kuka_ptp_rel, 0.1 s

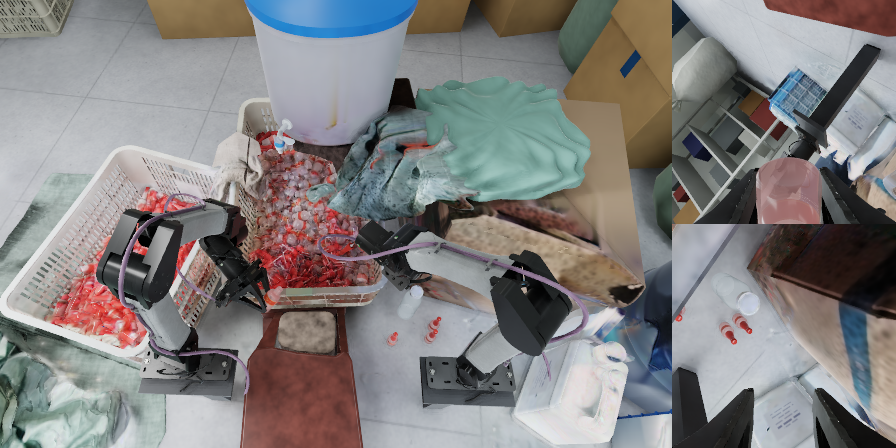R joints 47 91 57 -58 29 4, 231 -196 447, 33 -35 -88, 60 -63 48, 30. L joints -17 100 52 -80 52 -90, 120 149 472, -60 -64 -48, 75 -23 -62, 29. Camera -164 -1 1324, 50 0 -86, 3 -100 2

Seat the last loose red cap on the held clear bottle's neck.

R: PTP_REL {A1 1.30, A2 2.28, A3 3.53, A4 -2.25, A5 0.45, A6 -2.02}
R: GRIP(29.3)
L: PTP_REL {A1 0.65, A2 -2.21, A3 -2.20, A4 0.27, A5 1.72, A6 -2.60}
L: GRIP(0.0)
